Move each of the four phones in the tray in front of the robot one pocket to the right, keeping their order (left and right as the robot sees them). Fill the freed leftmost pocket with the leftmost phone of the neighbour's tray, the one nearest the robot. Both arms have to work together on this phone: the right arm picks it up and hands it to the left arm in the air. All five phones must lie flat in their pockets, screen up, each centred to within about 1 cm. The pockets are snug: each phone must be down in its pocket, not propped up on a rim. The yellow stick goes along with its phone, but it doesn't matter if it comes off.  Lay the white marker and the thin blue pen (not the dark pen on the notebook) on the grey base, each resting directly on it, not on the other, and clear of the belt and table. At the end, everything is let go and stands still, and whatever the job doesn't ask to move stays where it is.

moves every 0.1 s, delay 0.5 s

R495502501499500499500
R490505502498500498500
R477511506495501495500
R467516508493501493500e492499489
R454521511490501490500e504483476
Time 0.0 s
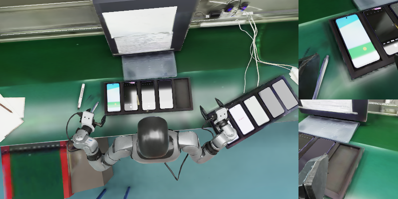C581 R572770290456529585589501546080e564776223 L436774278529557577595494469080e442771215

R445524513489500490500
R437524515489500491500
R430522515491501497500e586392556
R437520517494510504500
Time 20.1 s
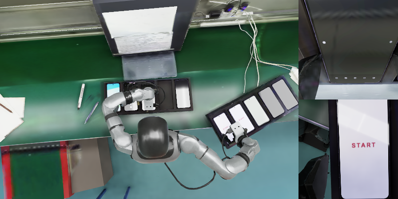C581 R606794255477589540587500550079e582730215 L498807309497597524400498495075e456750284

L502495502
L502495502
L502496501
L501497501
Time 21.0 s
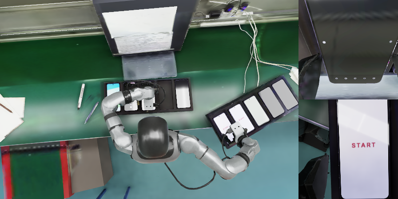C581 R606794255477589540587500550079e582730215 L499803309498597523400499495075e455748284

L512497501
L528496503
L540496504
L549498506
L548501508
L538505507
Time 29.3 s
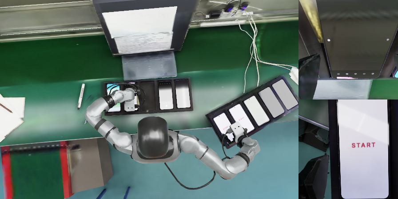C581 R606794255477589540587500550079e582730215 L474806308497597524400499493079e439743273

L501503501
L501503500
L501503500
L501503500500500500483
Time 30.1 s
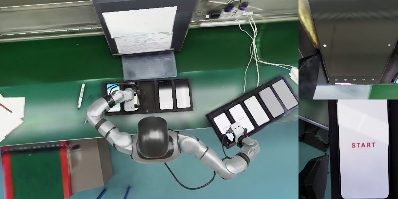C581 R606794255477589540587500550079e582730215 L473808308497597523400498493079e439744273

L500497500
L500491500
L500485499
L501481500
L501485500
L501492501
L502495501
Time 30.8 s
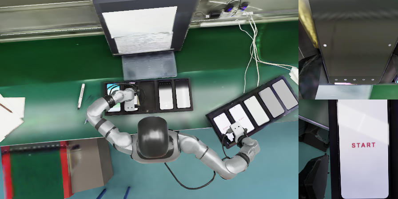C581 R606794255477589540587500550079e582730215 L473808308497597524400499493075e439743273

L502496502
L502496502
L502496502
L502496502
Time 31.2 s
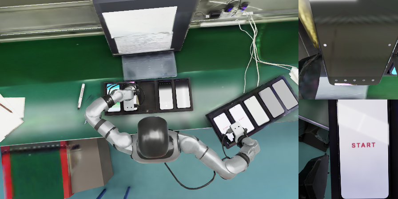C581 R606794255477589540587500550079e582730215 L473804308497597523400498493075e438742273

L501497501
hold
hold
hold
hold
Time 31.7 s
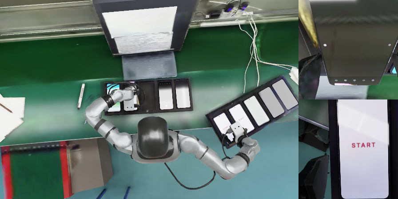C581 R606794255477589540587500550079e582730215 L473804308497597524400499493075e438742273

L506499500
L513498501
L529497502
L542496502
L549498502
L548499504
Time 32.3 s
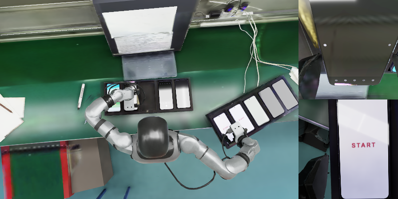C581 R606794255477589540587500550079e582730215 L474803308497597524400499493075e440742274

L539503504
L529505505
L514506504
L505507503
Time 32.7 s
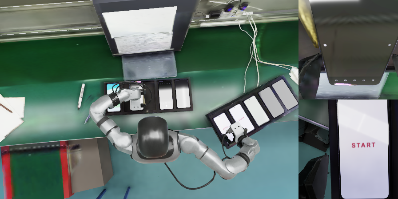C581 R606794255477589540587500550079e582730215 L487802308498597524400499496075e446744279

L499506501
L500504500
L501502500
L501502500
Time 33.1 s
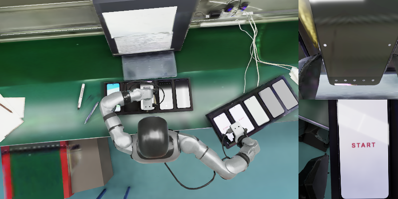C581 R606794255477589540587500550079e582730215 L499803309498597524400500494075e455746284

L501502500
L500502500
hold
hold
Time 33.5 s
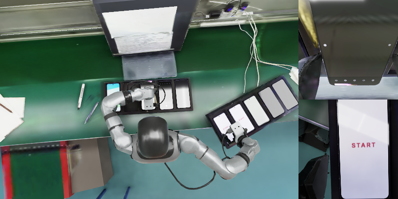C581 R606794255477589540587500550079e582730215 L498804309497597523400499492075e456747284

hold
hold
hold
L500501501
L500503502500501500490
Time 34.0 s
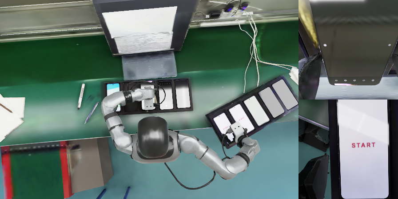C581 R606794255477589540587500550079e582730215 L498805309497597524400498493075e456747284

L499504502
L499503502
L499503501
L500503500
L500504499
L500503499
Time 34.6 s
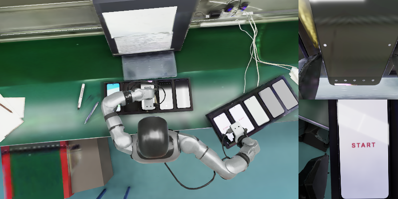C581 R606794255477589540587500550079e582730215 L498805309497597524400499494075e456747284

L500503500
L500504500
L500504500
L499503500
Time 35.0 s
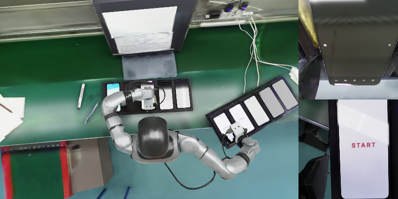C581 R606794255477589540587500550079e582730215 L498807309497597524400499494075e456748284

L500503501
L500504501
L500505501
L500504501
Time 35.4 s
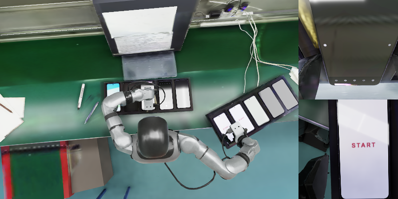C581 R606794255477589540587500550079e582730215 L498808309497597524400499494075e456749284

L500500500
hold
L500500499
L499499499
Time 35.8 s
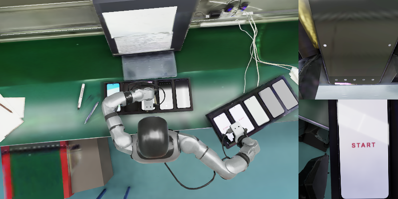C581 R606794255477589540587500550079e582730215 L498808309497597524400498494075e456749284

hold
hold
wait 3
L500500500500500500514
L500500500500500500506
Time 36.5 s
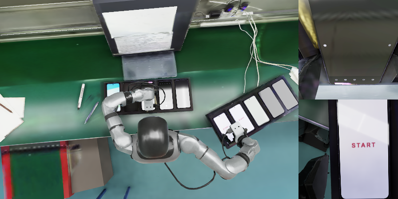C581 R606794255477589540587500550079e582730215 L499808309498597524400499494075e456749284

hold
hold
hold
hold
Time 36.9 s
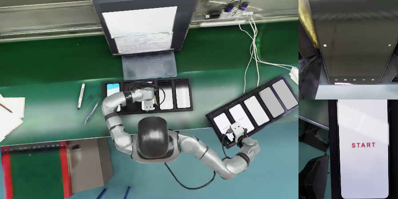C581 R606794255477589540587500550079e582730215 L498808309497597524400499494076e456749284

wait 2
L500496500
L500493500
L496486500
L492481499
L473484497
L458489495
L442495494
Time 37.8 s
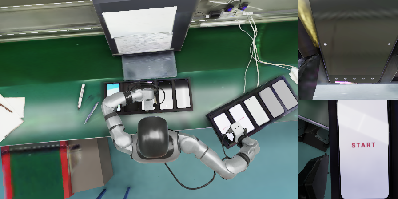C581 R606794255477589540587500550079e582730215 L498807309497597525400499494079e455748284

L439499492498503499500
L434502492498503499500
L432503492498503500500
L437505493498502501500
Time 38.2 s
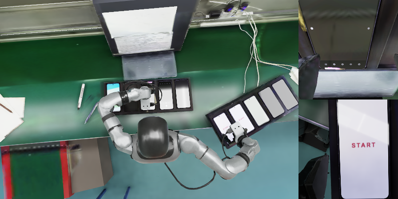C581 R606794255477589540587500550079e582730215 L488802310495597526400497492079e448744280

L442507494498502501500e486500476
L461512495498502501500e492505486
L475513498
L490509502
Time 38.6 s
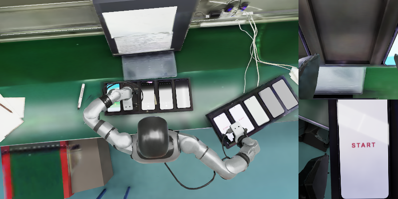C581 R606794255477589540587500550079e582730215 L465800308498597525400500492079e435739269

L494509500
L497506500
L498505500
L498503499
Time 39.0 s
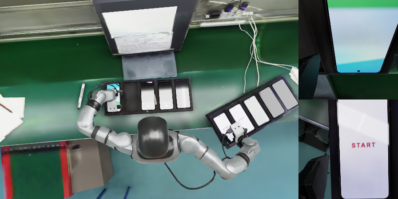C581 R606794255477589540587500550079e582730215 L450804306498597523400499495079e431739262

L498503498
L498503498
L498503498
L498502499
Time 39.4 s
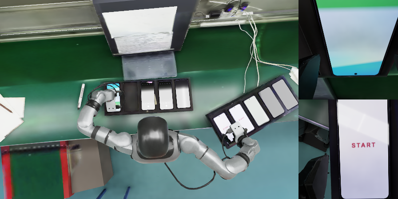C581 R606794255477589540587500550079e582730215 L450805307498597524400499495079e431739262

L499502499
hold
hold
hold
hold
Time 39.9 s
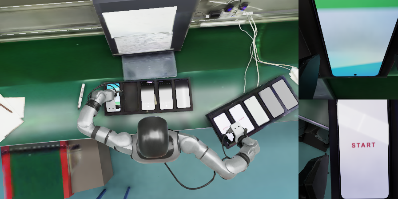C581 R606794255477589540587500550079e582730215 L449805307498597524400499494079e431740262

L500501500
L500503500
L500505500
L500507500
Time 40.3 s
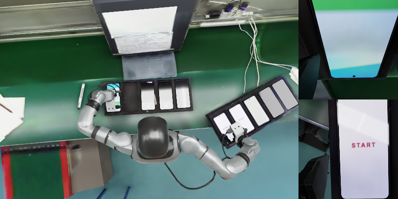C581 R606794255477589540587500550079e582730215 L449806306498597523400499494079e431740262

L500507501
L499506501
L499503501
L499503501
L499503501
L499502501
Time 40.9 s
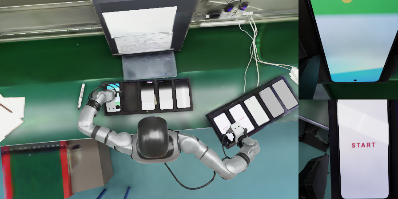C581 R606794255477589540587500550079e582730215 L450808306498597523400499495079e431740262

L499503500500499500483
L499503500500499500483
L499503500500499500488
L499502500500499501488
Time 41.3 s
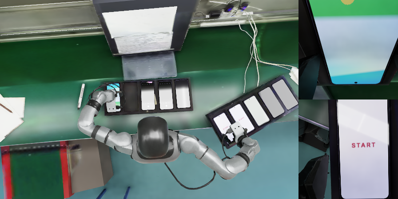C581 R606794255477589540587500550079e582730215 L450808306498597523400499495079e431741262

L499502500500499501488
L499496500
L500490500
L500485500
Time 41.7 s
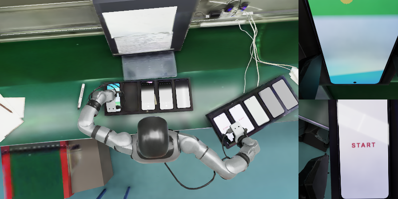C581 R606794255477589540587500550079e582730215 L450808306498597523400500495075e431740262

L501481500
L501486501
L502491502
L502495501
L501495502
L502495502
L501496503
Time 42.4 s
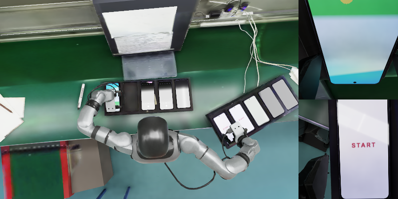C581 R606794255477589540587500550079e582730215 L449804306497597523400498494075e431739262

L501497502
L500498501
hold
hold
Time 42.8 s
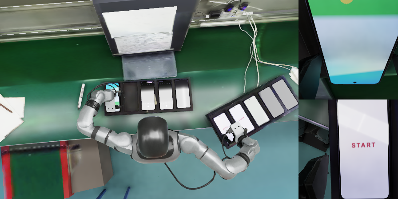C581 R606794255477589540587500550079e582730215 L449804306497597522400498494075e431739262

hold
hold
R501502500 L506498500
R501504500 L512497501
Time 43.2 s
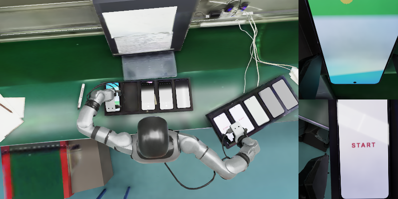C581 R606794255477589540587500550079e582730215 L449803306497597523400499494075e431739262

R502507500500499500500 L528496502
R502510500499498500500 L542496503
R503511499499497500500 L551498503
R502511499 L552500503
R501510498 L541504502
R500509498 L531506502
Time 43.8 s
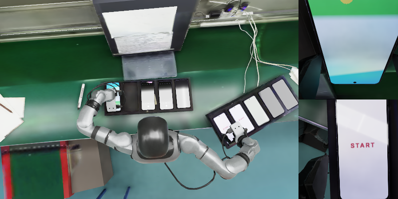C581 R607796256477588541587499550079e583731216 L454802307496597523400498494075e432739264

R500507499 L515507501
R500506499 L507507499
R500503499 L500505499
R500502499 L501504499
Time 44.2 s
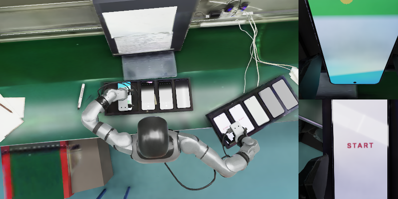C581 R608799256476588541586499551079e584734217 L470802308498597523400499495075e436742269

L501503499
L500503499
L500503499
L500503499
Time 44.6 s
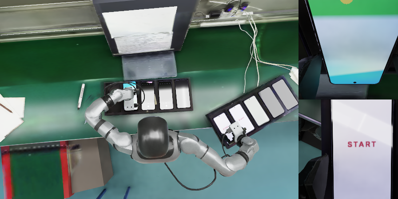C581 R608800255476589540586500552079e584735217 L473804308498597524400499493075e438744272

hold
hold
hold
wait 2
L500501501
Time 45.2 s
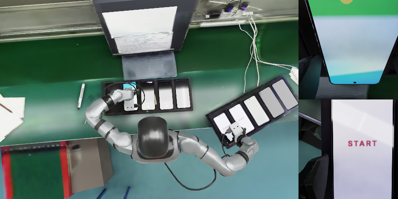C581 R607801255476589540585500552079e584735217 L473804308497597523400499493075e438744272

L500502501
L500503502
L500503501
L500504500
L499504500
L499504499
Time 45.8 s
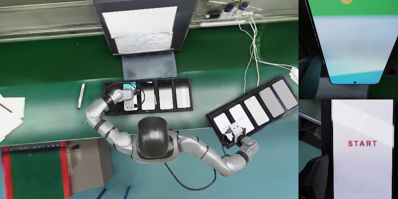C581 R607801255476589540585500552079e584736217 L473805308497597523400499494075e438744272

L500503499
L500503499
L500503499
L500504499
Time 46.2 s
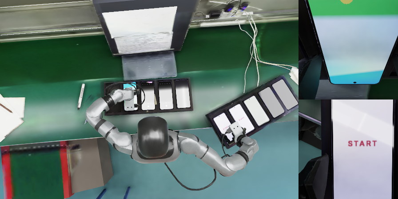C581 R607801255476589540585500552079e584736217 L473806308497597523400498494075e438745273

L500504499
L500504500
L500504501
L499504501
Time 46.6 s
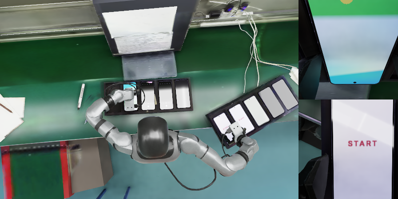C581 R607801255476589540585500552079e584736217 L473807308497597523400499494075e439746273

L500500500
hold
L500499499
hold
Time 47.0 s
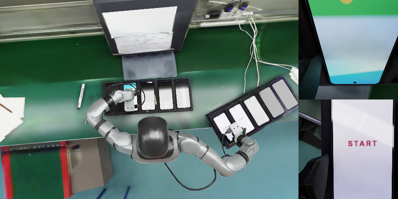C581 R607801255476589540585500552079e584736217 L473808307497597523400498494075e439746273

R500502500 L499500500500500500514
R500504500 L499500500500500500506
R500506500
R500507499
R500507499 L499497500
R500507499 L499494500
R500506499 L500487500499498499500
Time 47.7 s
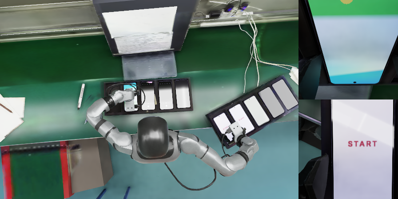C581 R607801256476588540585500552079e584736217 L474808307497597523400499494079e439746273

R500505499 L502481499499497497500
R500505500 L504475499497492492500
R500505500 L505473499496489488500
R500505500499500499483 L507473500495483482500
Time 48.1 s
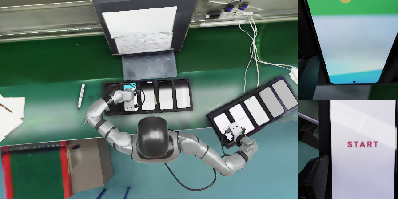C581 R607803256475588541585500552079e584737217 L473808308497597524400498494079e438745272

R500504500499500499483 L508474501494479478500
R501504500499501499487 L509473503493475476500
R502503499499502499487 L511473504493475474500
R502503499499502499487 L511473504493474474500
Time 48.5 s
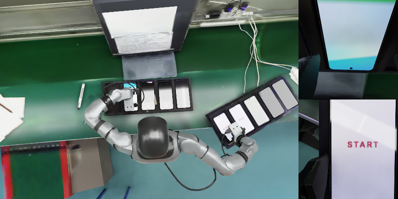C581 R607803256475588541585500553079e584738218 L473800308501597522401504486079e437742271

R501503499 L511474504493474474500
R502503499 L514479501490474474500
R501503499 L517483499488476474500
R501497499 L521490497485477475500e497510495
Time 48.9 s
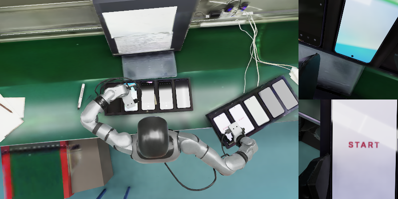C581 R607803256475588541585500553075e584738218 L474792309519596518412525460079e434740267

R501491500 L524495496484477475500e499512498
R501485500 L526497496483478476500
R500481501 L527496497484479477500
R499486503 L526499495482479477500
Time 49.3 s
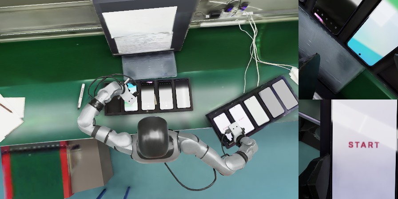C581 R607803256475588541585500553075e584737217 L478785309540590518438541433079e431739263

R500492504 L527500494481479476500
R500495506 L525499495483480478500
R500497504 L523499495484482479500
R500497504 L517498497489487485500
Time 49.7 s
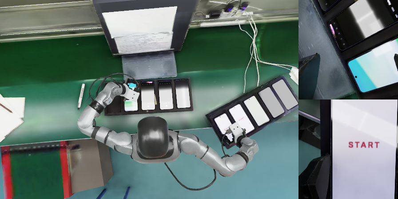C581 R608800254477589539586500552075e584735217 L485785308559580515470538413079e431743262

R500498503 L513497498492491489500
R500498502 L508496499496496494500
L505497498498499496500
L504498499
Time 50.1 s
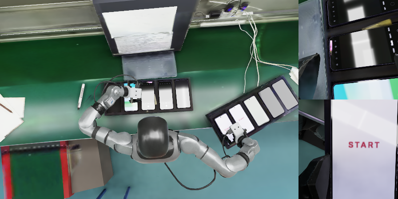C581 R607798254476589539586500552075e583733217 L492787306573566516501523403079e431746262

L504498499
L503497500
L502497500
L502498500
